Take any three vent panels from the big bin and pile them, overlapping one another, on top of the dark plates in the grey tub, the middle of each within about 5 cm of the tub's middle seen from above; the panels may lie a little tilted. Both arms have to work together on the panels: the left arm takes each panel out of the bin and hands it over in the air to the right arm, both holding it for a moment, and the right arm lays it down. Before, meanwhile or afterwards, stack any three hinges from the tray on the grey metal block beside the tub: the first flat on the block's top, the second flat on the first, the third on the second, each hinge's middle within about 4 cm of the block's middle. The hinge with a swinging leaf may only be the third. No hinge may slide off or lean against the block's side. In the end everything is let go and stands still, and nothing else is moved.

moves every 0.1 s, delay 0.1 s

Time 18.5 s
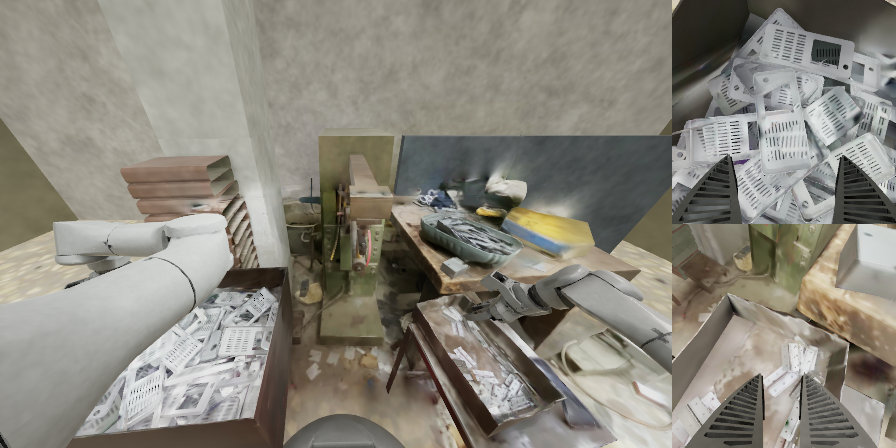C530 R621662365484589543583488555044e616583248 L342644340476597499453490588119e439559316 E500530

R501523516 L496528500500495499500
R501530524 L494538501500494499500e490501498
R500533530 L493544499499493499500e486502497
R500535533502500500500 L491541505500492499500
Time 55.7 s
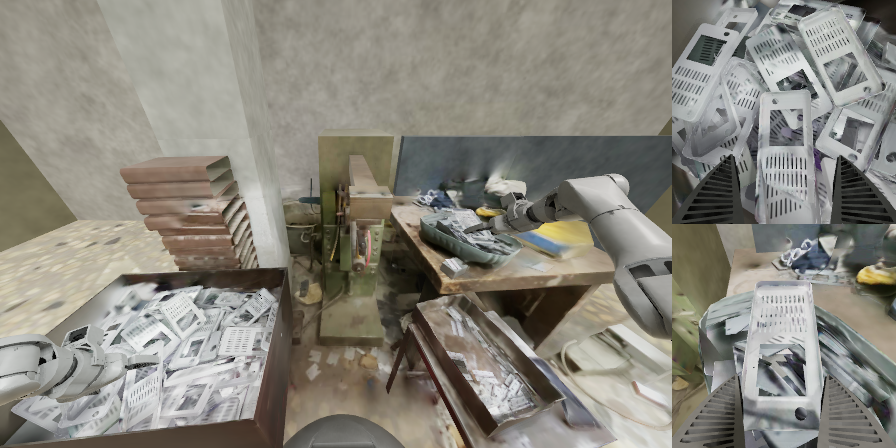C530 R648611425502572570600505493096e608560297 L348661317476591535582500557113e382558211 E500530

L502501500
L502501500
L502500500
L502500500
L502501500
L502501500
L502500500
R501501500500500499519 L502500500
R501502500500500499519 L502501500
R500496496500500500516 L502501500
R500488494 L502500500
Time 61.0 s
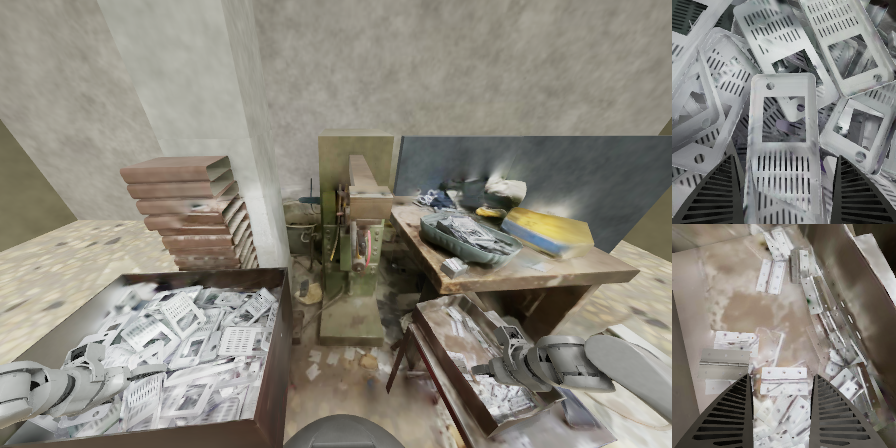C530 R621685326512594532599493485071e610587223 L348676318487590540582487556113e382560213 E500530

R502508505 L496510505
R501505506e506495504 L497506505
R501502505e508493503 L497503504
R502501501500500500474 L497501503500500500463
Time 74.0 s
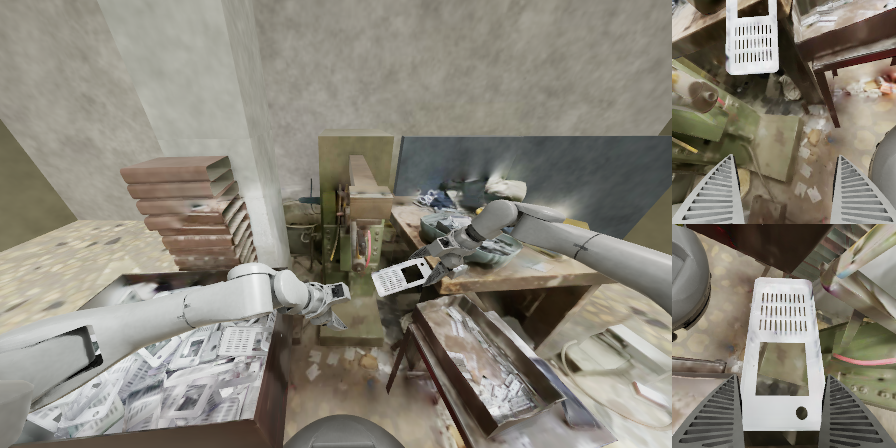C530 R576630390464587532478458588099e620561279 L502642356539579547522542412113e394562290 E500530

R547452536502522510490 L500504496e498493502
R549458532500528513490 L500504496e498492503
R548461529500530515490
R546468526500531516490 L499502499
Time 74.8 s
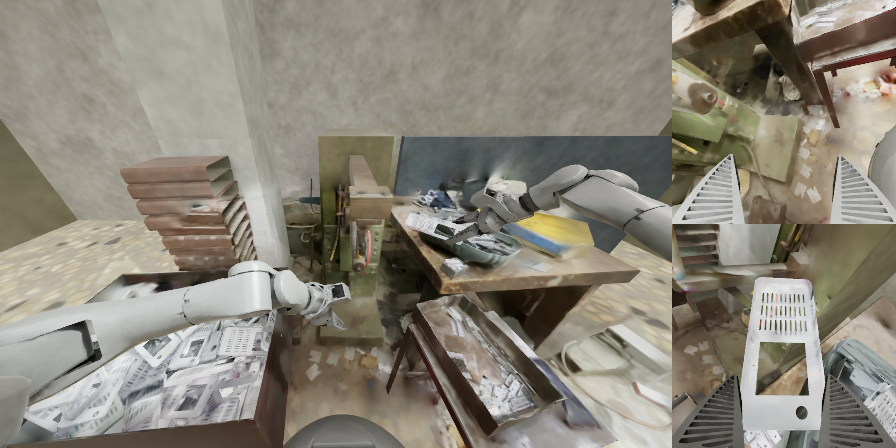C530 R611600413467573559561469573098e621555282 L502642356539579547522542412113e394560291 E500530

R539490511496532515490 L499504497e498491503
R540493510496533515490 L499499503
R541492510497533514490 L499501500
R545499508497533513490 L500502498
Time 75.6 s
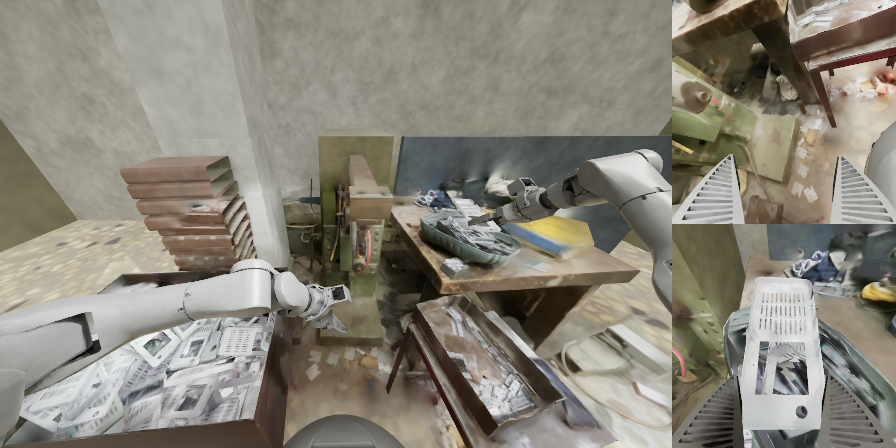C530 R646597421500571570600503497099e613556293 L502643355539580546522541411113e394557292 E500530

R503531510
R501520509 L500502499
R501510506 L500502498
R502505502 L500502498
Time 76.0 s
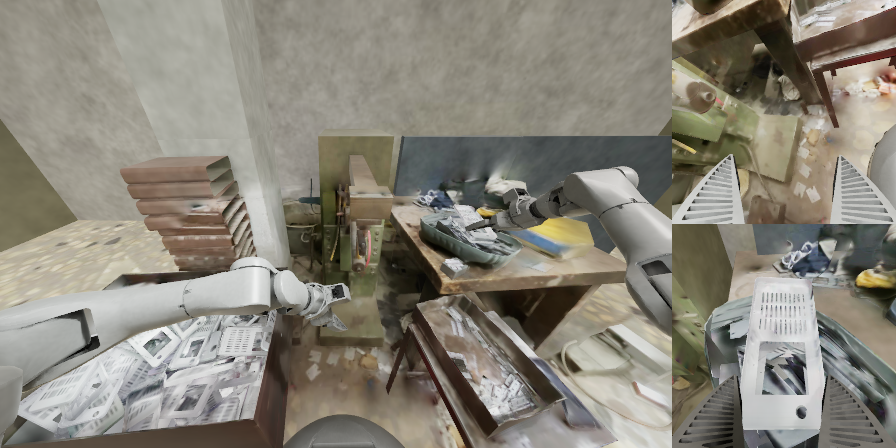C530 R647607424501572570600505493099e610558296 L502643356539579547522541412113e394555293 E500530

R503503500 L500503498e499494502
R503501500 L500503498e499494502
R504501500 L499499502
R504501500
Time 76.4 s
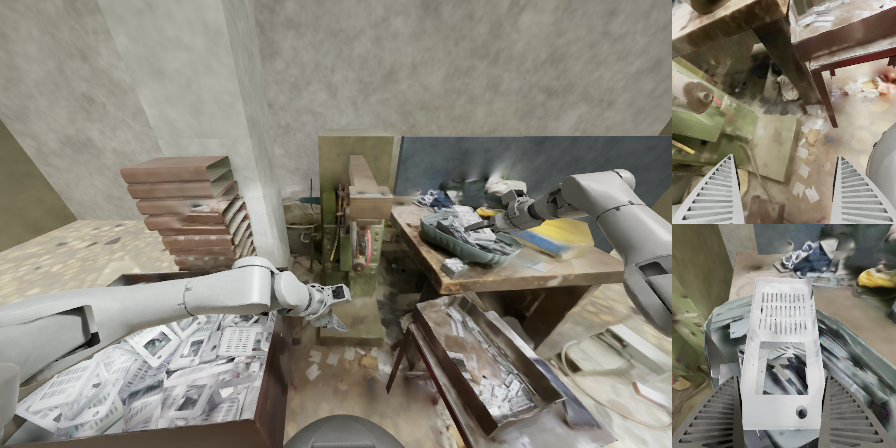C530 R647608424501572570600505493099e610558296 L502643355539579546522541411113e394554294 E500530

R504500500 L499502499
R503500500 L499502499
R503500500 L499501499
R503500500 L499502499
R503500499 L500502498
R503500499 L500502498
R503500500 L500502498
R503500500 L500502498
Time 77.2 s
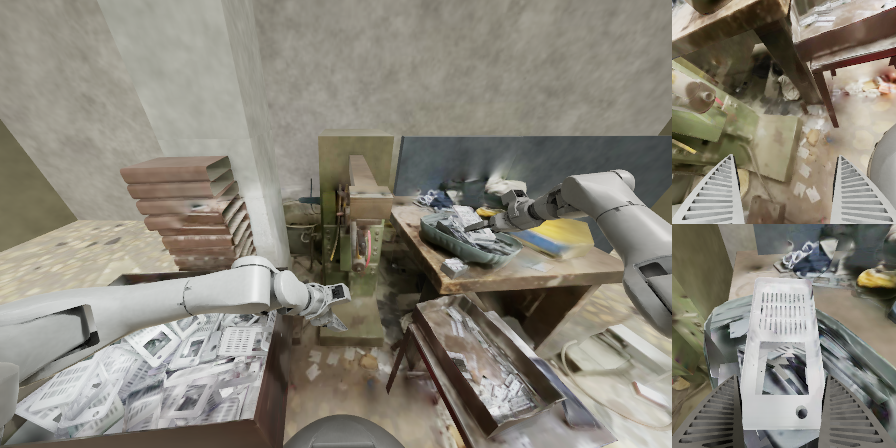C530 R647608424501571570600505493099e610559296 L502643356539579547522541412113e394554294 E500530

R503500500 L500502498
R503501499500501499517 L499502498
R503502499500501499517 L499502498
R501497496500500500515 L500502498
R500490494 L500502498
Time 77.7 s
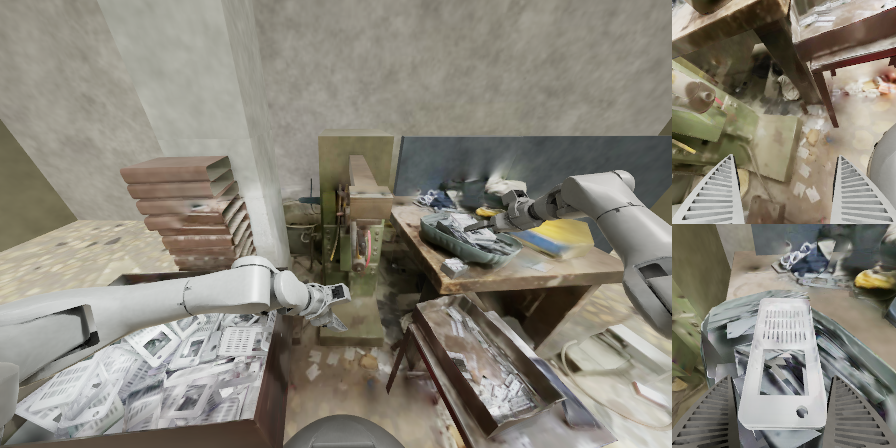C530 R648608424503571570600504493112e610559295 L502643356539579547522541412113e394554294 E500530

R501476487 L500502499
R500465481 L499502499
R502460477 L499502498
R502460476 L500501498
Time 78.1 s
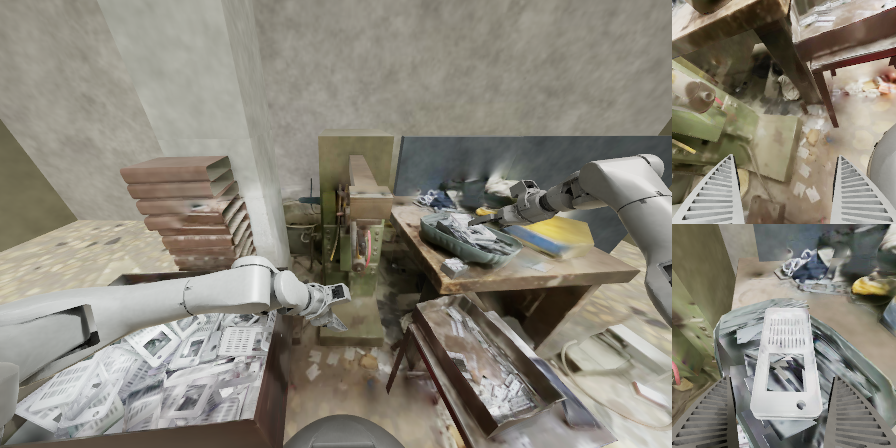C530 R647597419501571570600505493114e613556293 L502643356539579547522541412113e394554294 E500530

R502471481 L500501498
R503481488e511486491 L500502498
R502491494e508490493 L500502499
R507491498 L500501499
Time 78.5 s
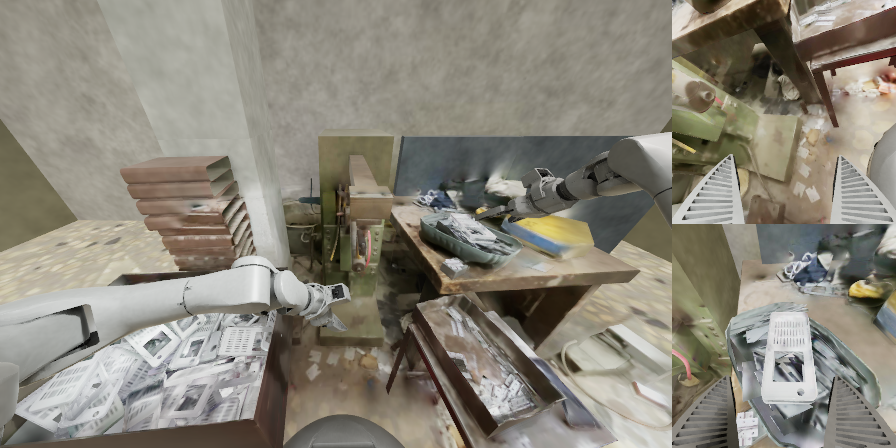C530 R647588413501572569600505493114e617553290 L502643356539579547522541412113e394554294 E500530

R502495500 L500501498
R501496501 L500502498
R501498500 L500502498
R501498500
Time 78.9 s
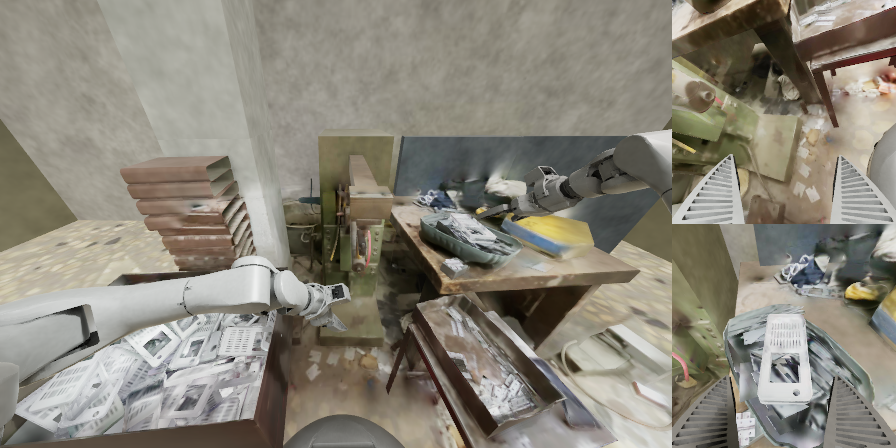C530 R648586413502572570600504493114e618552289 L502643356539579547522541412113e394554294 E500530

R501498500
R501498500
R501498500
hold
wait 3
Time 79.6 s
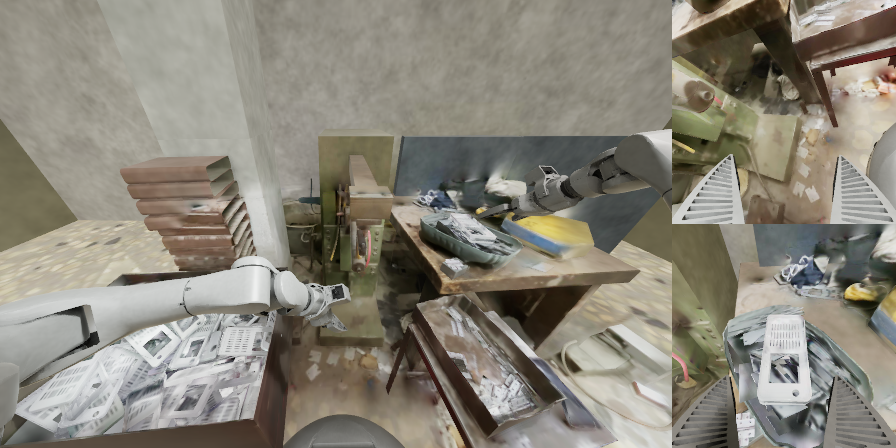C530 R648586413502571570600504493114e618552289 L502643355539580546522541411113e394554293 E500530

hold
hold
hold
hold
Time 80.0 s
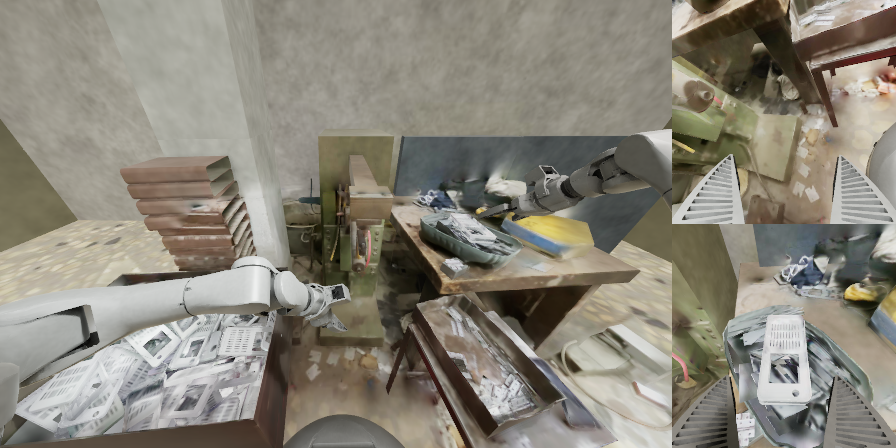C530 R648586413502571570600504493114e618552289 L502643355539580546522541411113e394554293 E500530

hold
hold
hold
hold
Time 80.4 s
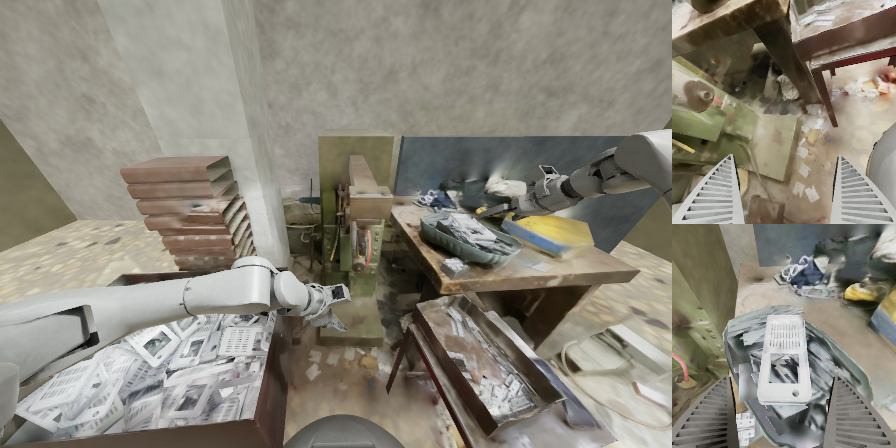C530 R648586413502571570600504493114e618552289 L502643355539580546522541411113e394554293 E500530

hold
hold
hold
hold
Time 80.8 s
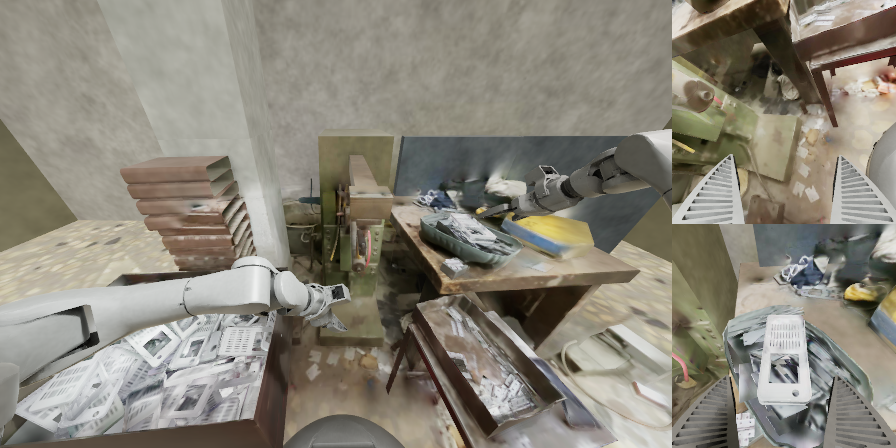C530 R648586413502571570600504493114e618552289 L502643355539580546522541411113e394554293 E500530

done
